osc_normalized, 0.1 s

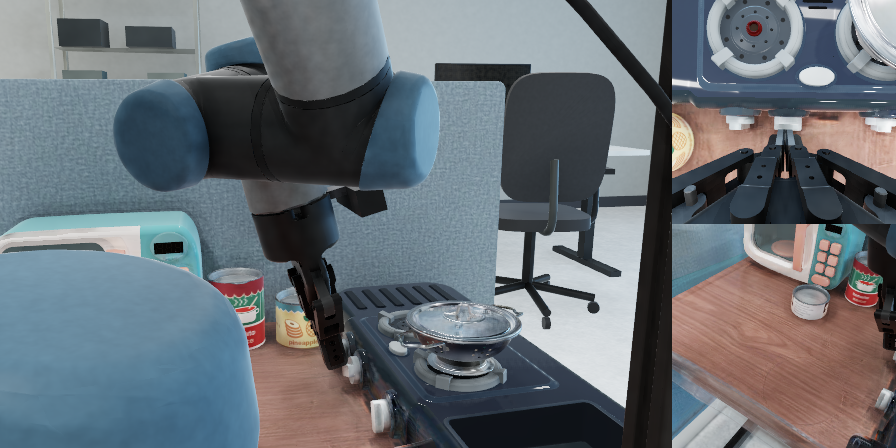R 361 -151 42, 1 -26 -97, -100 -7 0, 1. Camera -211 -50 287, 96 -18 -20, -18 -98 0

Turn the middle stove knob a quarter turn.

[-0.003, 0.001, -0.002, 0.000, 0.000, 0.000, 0.99]
